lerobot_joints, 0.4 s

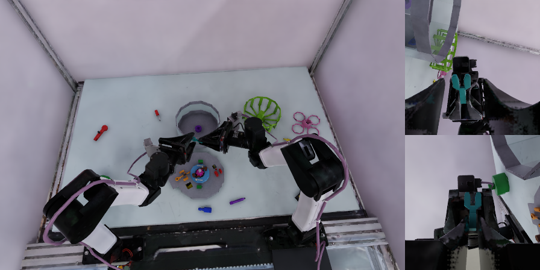R joints 23 106 40 53 -45 93, 330 -16 142, 37 91 -17, -25 -7 -96, 7. L joints -42 96 27 56 -17 -100, 334 30 140, 89 -40 -20, 23 3 97, 44. Camera -91 5 923, 49 -2 -87, -7 -100 -1
{"right_j1.pos": 23.1, "right_j2.pos": 106.4, "right_j3.pos": 40.4, "right_j4.pos": 52.6, "right_j5.pos": -44.9, "right_j6.pos": 92.6, "right_grip.pos": 9, "left_j1.pos": -42.0, "left_j2.pos": 96.0, "left_j3.pos": 26.9, "left_j4.pos": 56.2, "left_j5.pos": -17.0, "left_j6.pos": -100.4, "left_grip.pos": 53}

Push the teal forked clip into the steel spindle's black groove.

{"right_j1.pos": 22.7, "right_j2.pos": 105.7, "right_j3.pos": 39.9, "right_j4.pos": 51.8, "right_j5.pos": -45.1, "right_j6.pos": 91.6, "right_grip.pos": 0, "left_j1.pos": -44.2, "left_j2.pos": 88.1, "left_j3.pos": 18.3, "left_j4.pos": 58.6, "left_j5.pos": -17.5, "left_j6.pos": -94.1, "left_grip.pos": 54}
